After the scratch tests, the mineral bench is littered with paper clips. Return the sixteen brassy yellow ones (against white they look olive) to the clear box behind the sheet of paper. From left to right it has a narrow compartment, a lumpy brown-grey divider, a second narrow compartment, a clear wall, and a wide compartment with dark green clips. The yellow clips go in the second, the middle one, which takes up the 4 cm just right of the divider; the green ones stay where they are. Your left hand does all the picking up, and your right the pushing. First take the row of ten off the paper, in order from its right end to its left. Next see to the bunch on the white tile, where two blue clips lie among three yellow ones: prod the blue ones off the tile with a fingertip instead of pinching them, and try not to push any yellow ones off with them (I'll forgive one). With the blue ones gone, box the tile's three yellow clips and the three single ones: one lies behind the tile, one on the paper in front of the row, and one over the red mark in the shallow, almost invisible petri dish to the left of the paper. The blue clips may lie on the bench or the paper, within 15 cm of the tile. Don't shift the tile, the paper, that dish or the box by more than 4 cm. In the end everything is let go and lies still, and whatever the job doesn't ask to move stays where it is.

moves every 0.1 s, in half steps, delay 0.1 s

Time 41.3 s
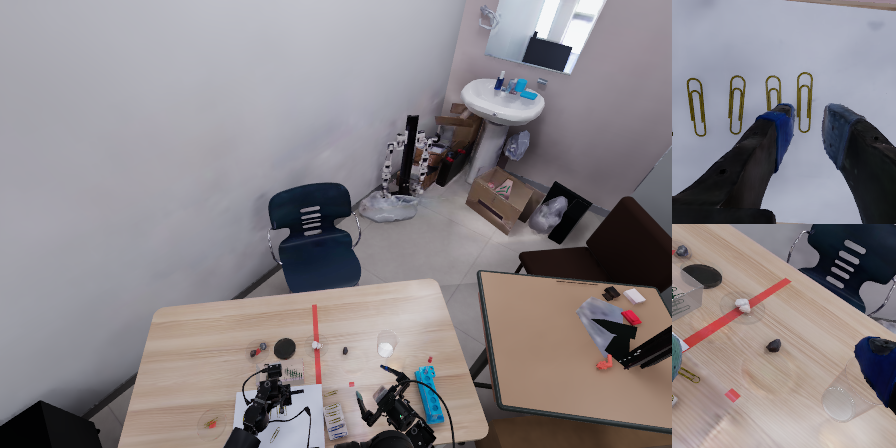C548 R518765332443522579572467561094e553734244 L445812331502599513599496510016e426752273

L504512486
L504512484
L502510486e514508484
L499506492e514506488
L501504494
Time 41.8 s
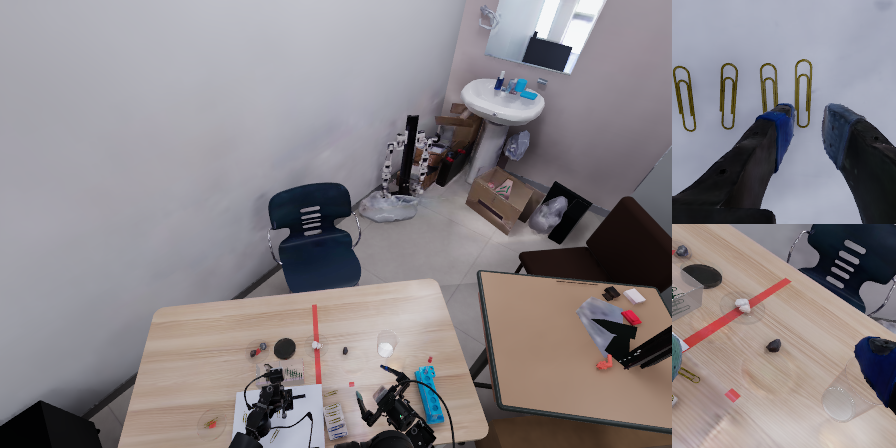C548 R518765332443522579572467561094e553734244 L447814329502599513599497510016e427753271

L494502497
L497502495
L496502497
L496502497
hold
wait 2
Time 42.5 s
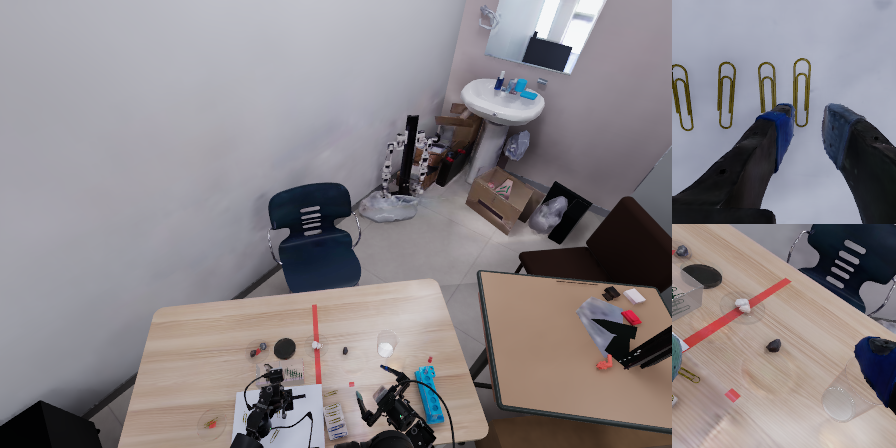C548 R518765332443522579572467561094e553734244 L446814328502599513599496510016e428754271

L500516498500498500500
L500532498
L501528496
L500518498
L500512502
L502512502
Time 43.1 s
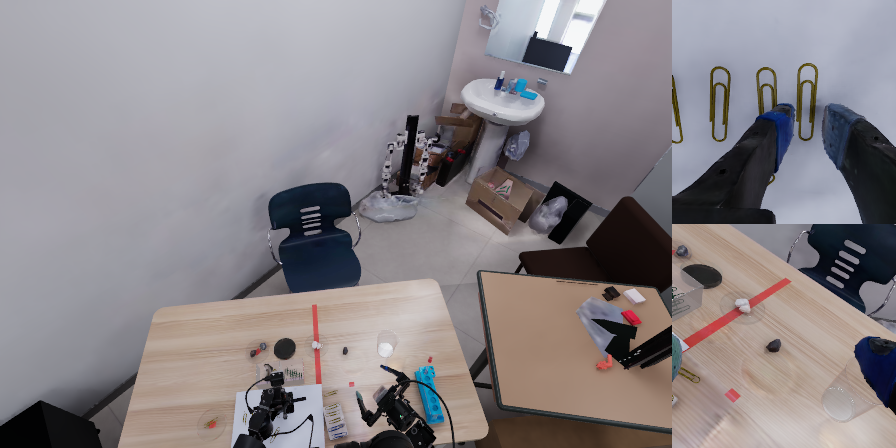C548 R518765332443522579572467561094e553734244 L446820327502599513599497511016e430754270

L500506502502498498490e512504498
L500504502502498498490e511504495
L504504499
L505504497
L504504499
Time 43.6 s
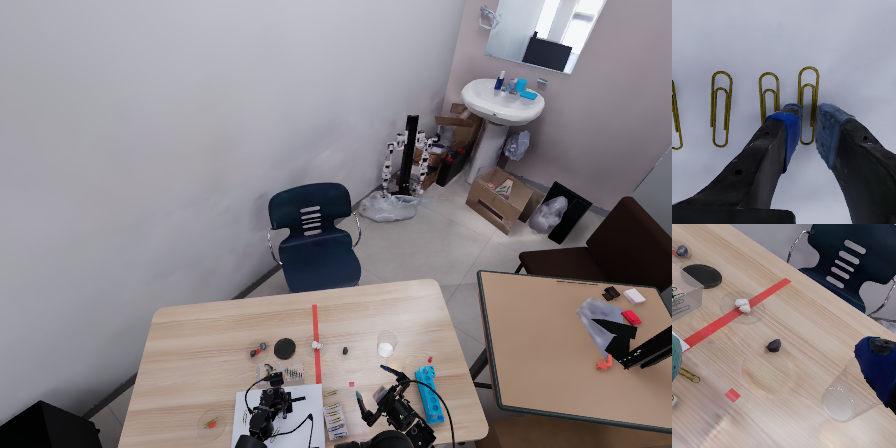C548 R518765332443522579572467561094e553734244 L446820328502599514599496512007e431754270

L504504499
L504486499500504502500
L504470499500506502500
L495432522504514503500
L479404548508520503500
L483432546510514501500
L495472523506504501500
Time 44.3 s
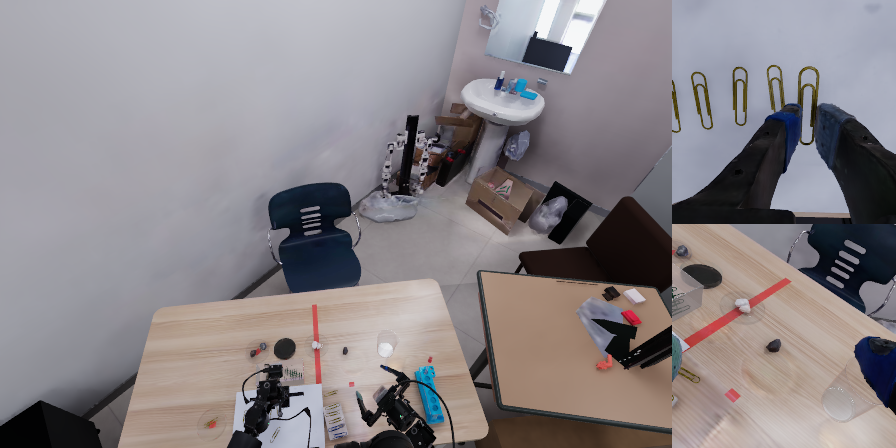C548 R518765332443522579572467561094e553734244 L445808332503599514600497503007e428753272

hold
hold
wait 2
L490490527
L478482553
L470476572502498502500
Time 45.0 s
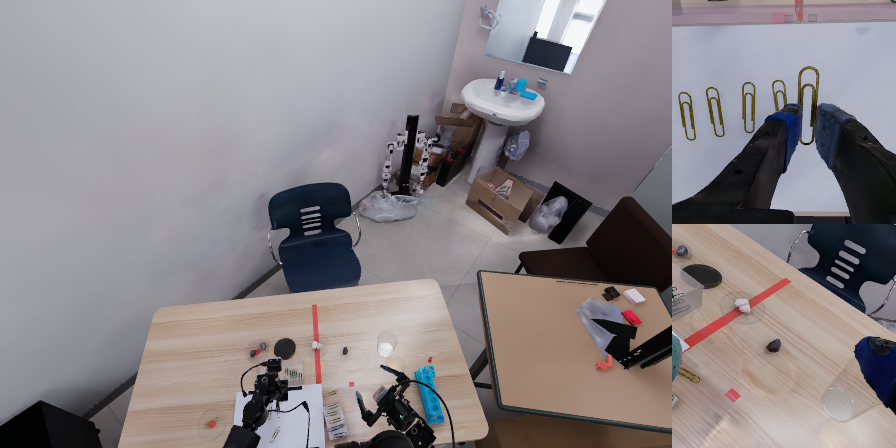C548 R518765332443522579572467561094e553734244 L443806336503599514600497501007e427752276

L479484546
L484498542
L481508546500496500500e498480544
L479506552e497478548
L478504541
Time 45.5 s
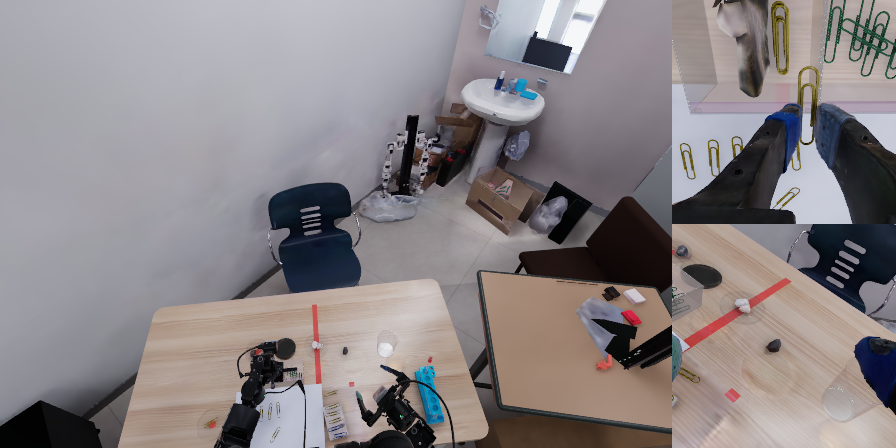C548 R518765332443522579572467561094e553734244 L440804347503599514600497503007e427749287

L484506530
L496510518
L501516506
L502518500
L502516500
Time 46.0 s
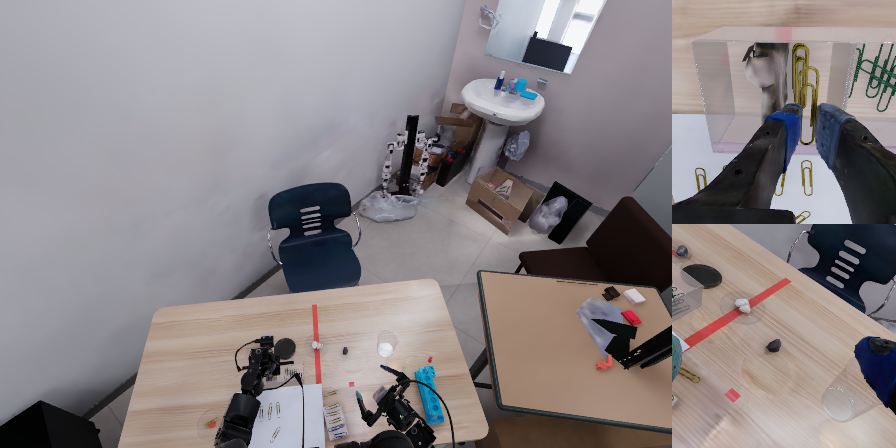C548 R518765332443522579572467561094e553734244 L435807353501599515600499504007e428746292

L502514502
L502514502
L502510502
L503504505500500500505
L503502505500500500505
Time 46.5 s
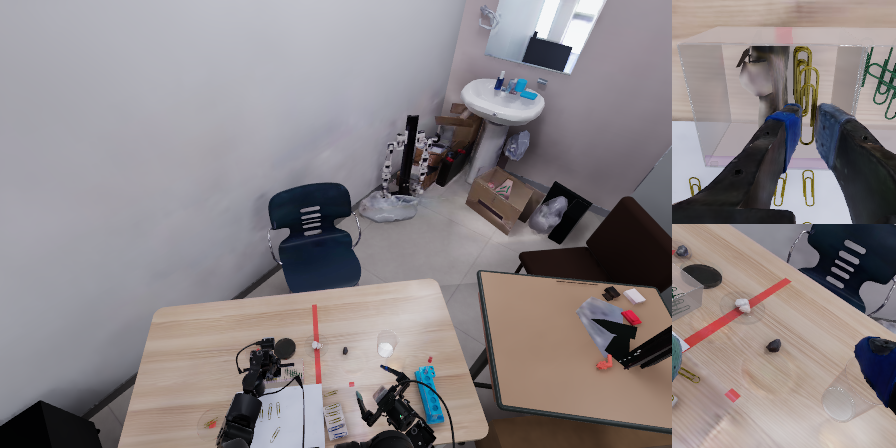C548 R518765332443522579572467561094e553734244 L435811353501599514600499504008e429747293

L503500505
L501500504
L501498504
L501498504
L501498504
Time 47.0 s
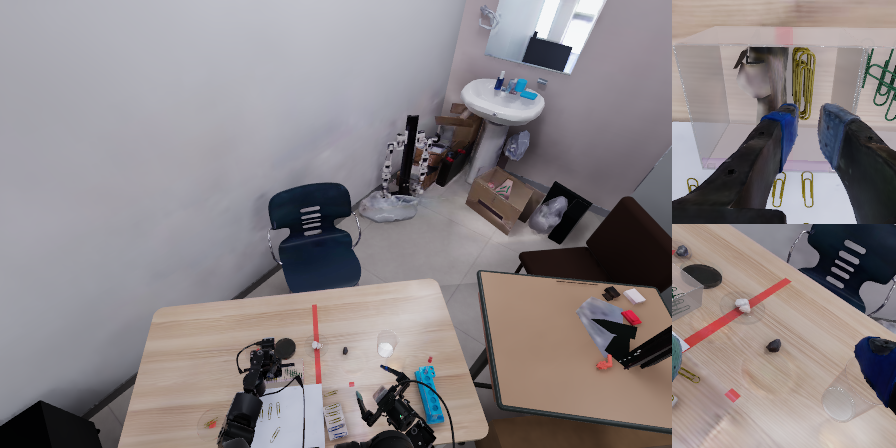C548 R518765332443522579572467561094e553734244 L436811353501599514600499504011e429746293

L501498504
L501498504
hold
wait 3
L499470496500500500507
L499440492500500500507
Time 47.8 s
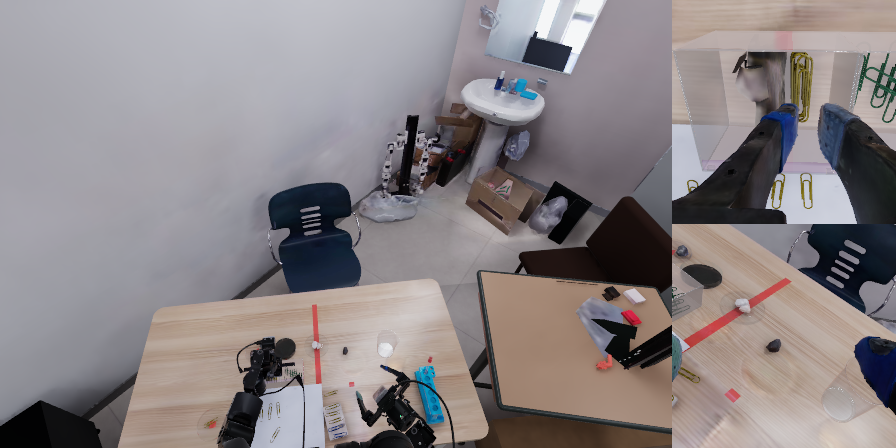C548 R518765332443522579572467561094e553734244 L436810353501599514600498504013e429747292

L504456470502498498500
L510488443502496498500
L512508427496494497500
L509516435498494498500
L506520442500494500500e481506451
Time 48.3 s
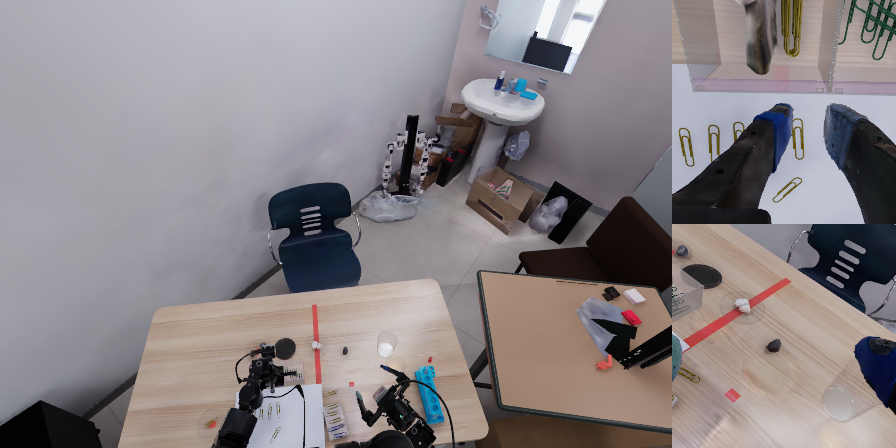C548 R518765332443522579572467561094e553734244 L439805343502599513600497506018e424749283

L504526442498494500500e482504453
L503516464
L504516472
L502518474500498500500
L500522470
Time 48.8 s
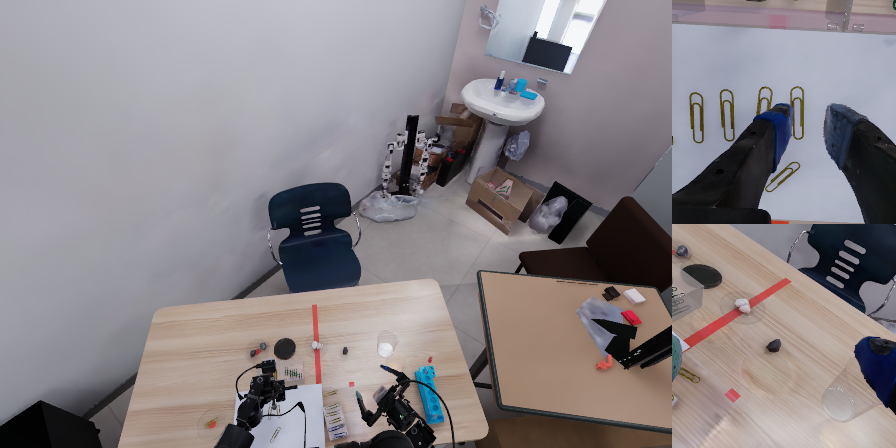C548 R518765332443522579572467561094e553734244 L440809333502599514600496509018e422751275

L499516478498496500500
L500512484
L500510486
L500510486
L500510486500496500500
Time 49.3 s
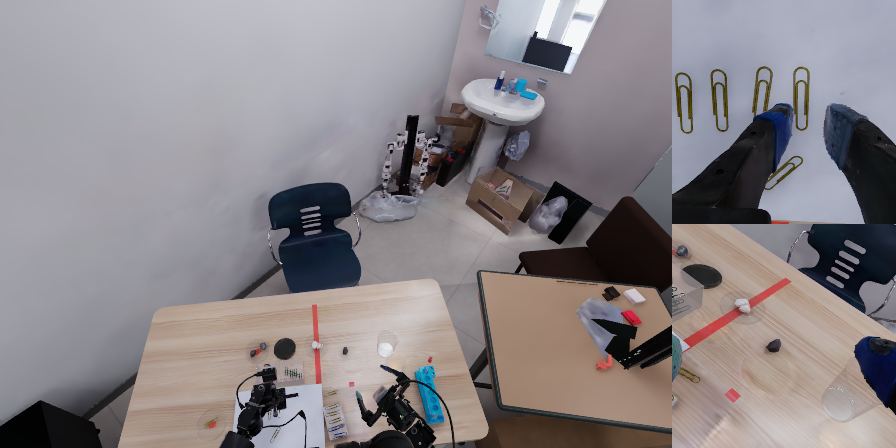C548 R518765332443522579572467561094e553734244 L441813329502599513599497510018e423751271

L500510486
L500508488
L499502494
Le509504493
Le509504493
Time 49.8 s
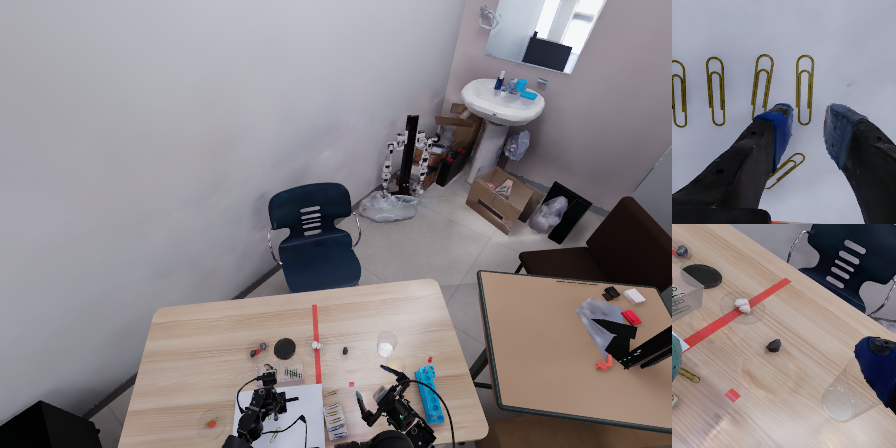C548 R518765332443522579572467561094e553734244 L441815327501599513599497511018e423752269

hold
hold
hold
L498516500498498498500
L498530502498496498500
L498528500
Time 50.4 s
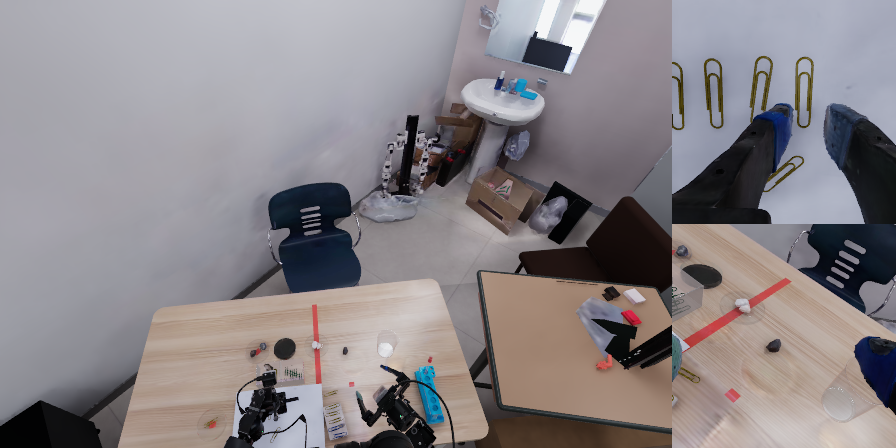C548 R518765332443522579572467561094e553734244 L441816326502599513599496512018e424752269

L500518502
L499512504
L499510504
L499506504502500500488
L499504504502500500488e512504498
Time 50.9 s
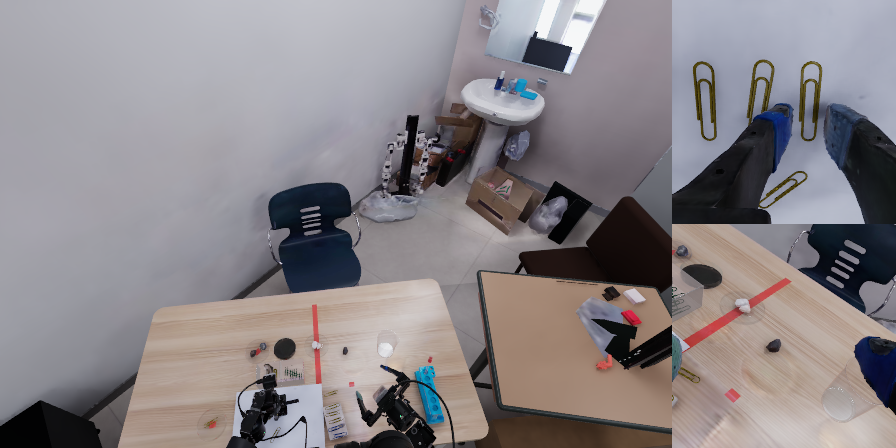C548 R518765332443522579572467561094e553734244 L440820326502599512599496513015e426753269

L503504505502500500495e512504498
L506504501
L504504499
L504502499
L504486499500502500500
L502468500500506502500
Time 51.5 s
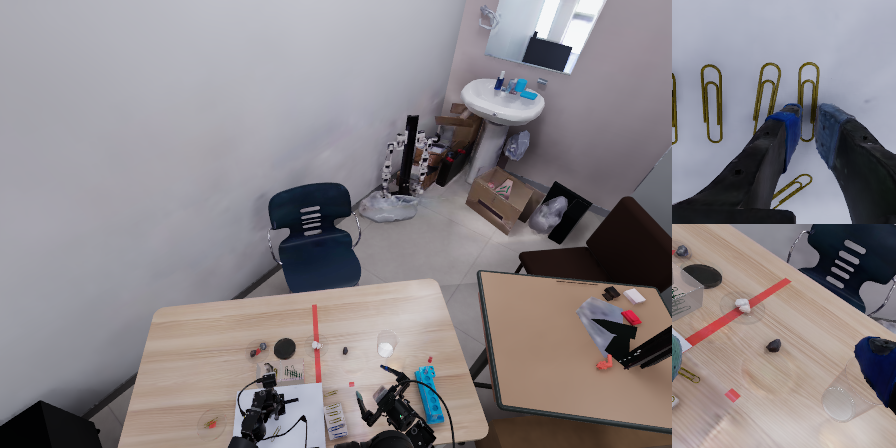C548 R518765332443522579572467561094e553734244 L440820327502599513599497513007e426753269

L495432523504516503500
L485404548507524505500
L487430547510516503500
L495472522506506501500
L496498497
